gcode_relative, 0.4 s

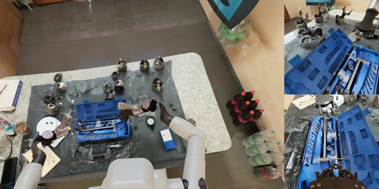R 464 95 111, 2 82 -57, 100 -2 0, 11. L 451 333 97, 48 -66 -58, -81 -59 0, 19. Camera 43 -41 1264, 45 -3 -89, -10 -99 -2

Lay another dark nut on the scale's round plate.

T1 G91 G1 X-22.6 Y36.6 Z1.6 A0.2 B0.0 C7.7 S0.0
T2 G91 G1 X-5.4 Y-55.6 Z0.3 A0.0 B-0.1 C-10.4 S19.5
